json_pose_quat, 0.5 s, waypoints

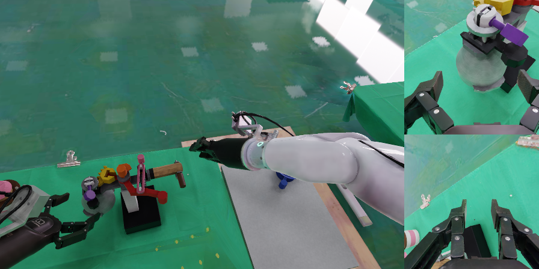R 645 -168 181, 62 36 -70, -28 -73 -62, 34. L 535 138 163, 63 -54 -56, -65 -76 0, 95. Camera 220 -48 763, 63 -19 -75, -20 -98 7
{"right": {"position": [0.645, -0.168, 0.181], "rotation": [0.275, -0.889, 0.241, -0.277], "gripper": 0.034}, "left": {"position": [0.535, 0.138, 0.163], "rotation": [0.163, 0.828, -0.305, 0.441], "gripper": 0.095}}

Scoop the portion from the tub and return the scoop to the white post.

{"right": {"position": [0.645, -0.168, 0.180], "rotation": [0.275, -0.889, 0.240, -0.276]}, "left": {"position": [0.563, 0.110, 0.133], "rotation": [0.162, 0.827, -0.296, 0.450], "gripper": 0.096}}
